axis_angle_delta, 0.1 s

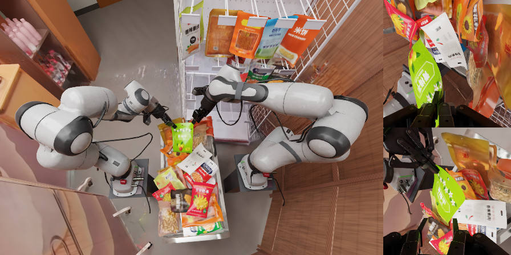R 208 -44 384, -35 48 -81, 47 -66 -59, 39. L 224 86 296, -37 -60 -71, 78 21 -59, 4. Camera -244 9 1275, 42 -3 -91, -5 -100 1

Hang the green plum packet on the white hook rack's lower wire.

right position: 0.7 -0.1 -3.7; rotation: 0.78 0.59 0.21 11.6; gripper: 4.0
left gripper: 0.0
